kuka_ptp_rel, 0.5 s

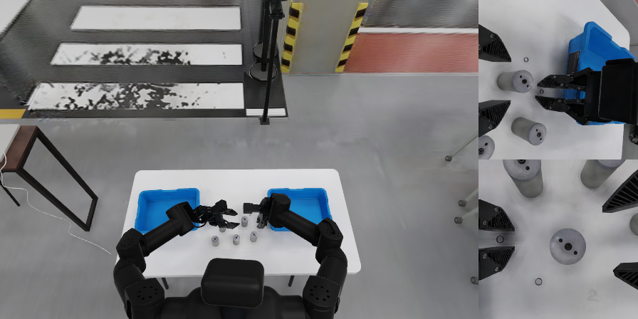R joints -58 -30 83 -76 -3 39 56, 484 -136 18, 0 18 -98, 100 1 0, 20. L joints -51 34 -79 -78 35 14 -32, 483 -14 82, 15 -75 -64, -98 -18 -1, 51. Camera -91 -1 1458, 56 -2 -83, -1 -100 1

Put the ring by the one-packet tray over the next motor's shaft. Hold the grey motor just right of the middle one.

R: PTP_REL {A1 0.13, A2 0.12, A3 0.03, A4 0.38, A5 0.01, A6 -0.28, A7 -0.09}
R: GRIP(18.7)
L: GRIP(51.7)
